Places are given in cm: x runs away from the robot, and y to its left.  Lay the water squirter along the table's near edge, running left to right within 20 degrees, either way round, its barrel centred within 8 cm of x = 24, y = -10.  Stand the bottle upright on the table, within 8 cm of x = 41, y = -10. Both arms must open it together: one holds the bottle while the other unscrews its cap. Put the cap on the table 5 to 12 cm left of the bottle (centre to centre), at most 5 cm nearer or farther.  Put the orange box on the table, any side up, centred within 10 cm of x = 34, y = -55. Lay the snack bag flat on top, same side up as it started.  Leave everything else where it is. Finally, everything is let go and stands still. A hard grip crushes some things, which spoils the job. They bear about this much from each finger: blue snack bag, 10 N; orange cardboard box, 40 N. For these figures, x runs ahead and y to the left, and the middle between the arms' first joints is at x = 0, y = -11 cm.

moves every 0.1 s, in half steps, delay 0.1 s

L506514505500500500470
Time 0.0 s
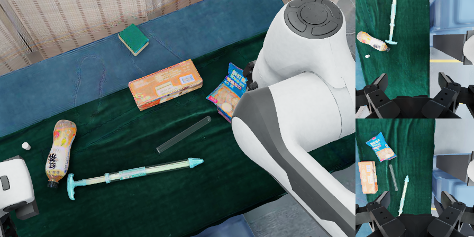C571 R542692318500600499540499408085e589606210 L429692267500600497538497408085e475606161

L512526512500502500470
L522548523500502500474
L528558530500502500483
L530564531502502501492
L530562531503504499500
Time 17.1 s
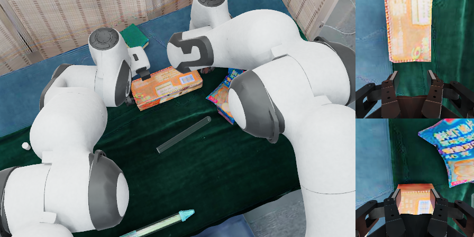C571 R519793396498600498541499409049e549654315 L462793370503600501541500409048e456664272

R512530512 L494530504
R508536510 L493536506
R501546507 L496546505
R500554504 L498554504
R494542499 L505542504
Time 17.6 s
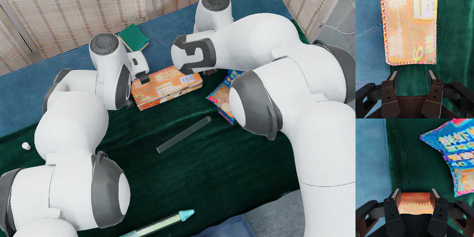C571 R522802397497600498541500409049e550660317 L461802370503600500541499409048e456671273

R486526498 L511522509
R480504495 L517502512
R481500494 L517500510
R482500492 L516502507
R480500491 L516500509
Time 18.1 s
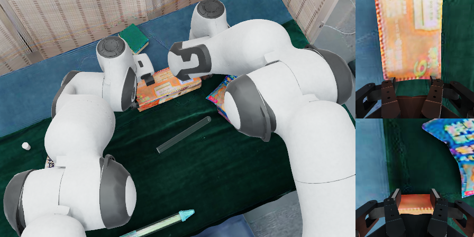C571 R519806396496600499541500409049e549664317 L464807371503600500541499409048e457677274

R482494492 L516494509
R484488491 L515486507
R486464492 L515462507
R487444490 L514440504
R485442489 L514440504
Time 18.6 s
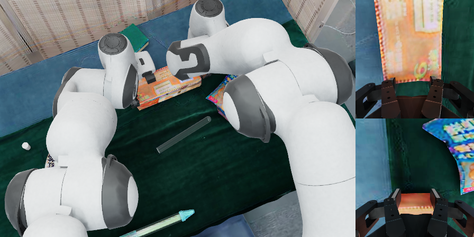C571 R518802397497600499541501409049e548662317 L464803372502600500541499409048e458676274

R486458487 L514456502
R487488485 L514486502
R488498488 L514496502
R487500490 L515498505
R486500492 L515496507
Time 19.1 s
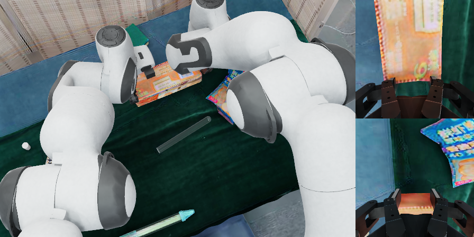C571 R518795396497600499541500409049e549655315 L464796372502600499541499409048e458668273

R486500492 L515496507
R486500492 L515496507
R486500492 L515496507
R486500492 L515496507
R486500492 L515496507
R486500492 L515496507
R486500492 L515496507
R486500492 L515496507
R486500492 L515496507
R494498489 L523494502
R502496486 L532492497503498497500
R522490477499496502500 L553486485503496497500
R535486472499494502500 L567482478503494497500
R544484467499494502500 L577480471503494497500
R542484466499494502500 L574480472503494497500
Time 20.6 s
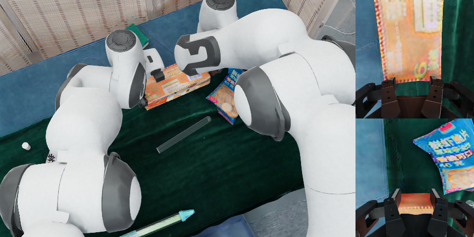C571 R526793394497600499543500410049e552651314 L473794368502600500543499410048e461663272

R540486465499494502500 L571482471503492499500
R540484465499494502500 L572482473503492499500
R542484466499494502500 L574480472503494499500
R542484466499494502500 L572480473503494499500
R537486466499494502500 L570480472503494499500
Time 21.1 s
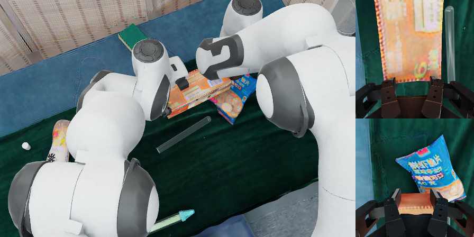C571 R540790388497600498548500412049e560642313 L489790359502600500548499412048e469655270

R539486467499494502500 L572482473503494499500
R540486465499494502500 L572482473503494497500
R540484465499494502500 L572480473503492497500
R540486465499494502500 L570480472503492499500
R540486465499494502500 L572480473504494500500
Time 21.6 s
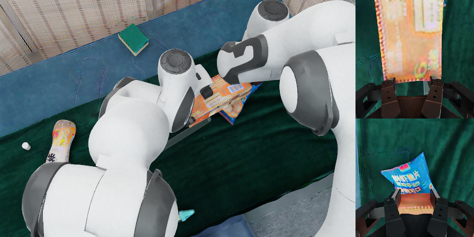C571 R554786382497600498552500415049e567636310 L504787351503600500552498415048e476649266

R542486466499494502500 L571480475504494500500
R540486465499494502500 L571482475503494497500
R540486465499494502500 L569480474503494497500
R542486466499494502500 L569480474503494497500
R543486464497494501500 L572480473503492499500
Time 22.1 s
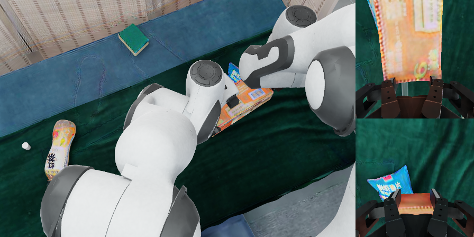C571 R570782375497600499557501418049e576630306 L522783341503600500557499418048e485644261

R542486466497494501500 L571480475503492499500
R540486465499494502500 L568482476504494500500
R541486464499494502500 L568480476504494500500
R541486464500494500500 L568480476503494499500
R542486466498494499500 L568480476503494497500
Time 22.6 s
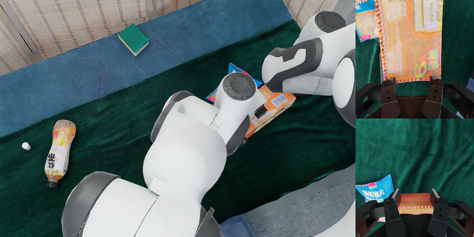C571 R584779369497600499561501421049e583626302 L538779333502600500561499421048e493641256

R540490465497494501500 L565482479503494497500
R539492467497494501500 L565486479503494497500
R527508470 L550500486
R513520477499496502500 L536514494503496499500
R496540485 L518534504
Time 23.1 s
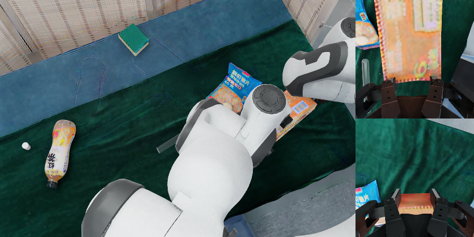C571 R595778365498600498564500423049e588624300 L550778327502600500564499423048e498641253

R492552488 L514546508
R491556491 L510548511
R490554493 L509546513
R493554492 L512544512
R491554491 L512546512
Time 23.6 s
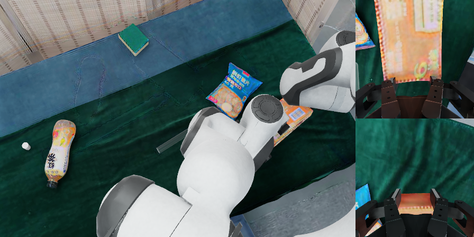C571 R595791364497600499565501424049e590633307 L551792326502600500564499424048e501650256

R491556491 L510548511
R490554493 L509548513
R490550493 L509542513
R491546491 L512536512
R491532491 L512522512
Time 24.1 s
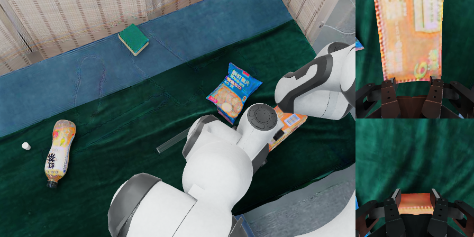C571 R595803364497600499565501424049e591642313 L550804326502600500565499424048e503659259

R491522491 L512512512
R497508497 L504500506
R502502501 L496494498
R510500507 L489492491
R516498514 L481492485
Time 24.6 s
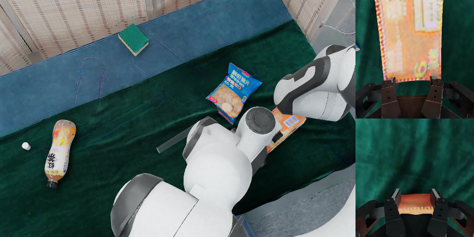C571 R596806365497600498565501424049e592645314 L550807326503600501565499424048e503661259

R514464513 L483462488
R506434505 L491432496
R497428497 L498428499
R496450494 L496450494
R498488495 L496490494
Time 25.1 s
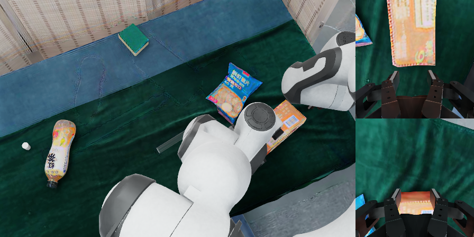C571 R598795367497600498565501424049e592638310 L548794325503600502565500424048e501651257

L498500495
hold
hold
hold
hold
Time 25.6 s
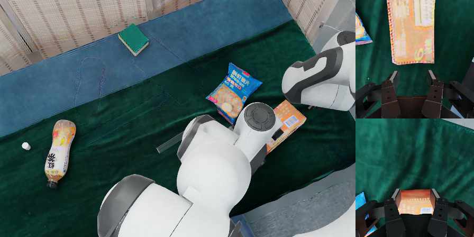C571 R598794367497600498565501424049e592636309 L548794324503600502565500424048e501649256

hold
hold
hold
hold
R490500508498498499511 L497500507500500500512
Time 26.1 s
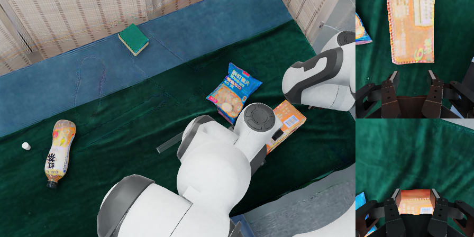C571 R598794367497600498565501424049e592636309 L548794324503600502565500424048e501649256

R479500517497498501511 L493500515501500498512
R460498530497494501508 L486498531503498497509
R451500539497492503500 L481500542
R448502542497492503500 L479502546503498497500
R450502543497494503500 L481502546502498496500
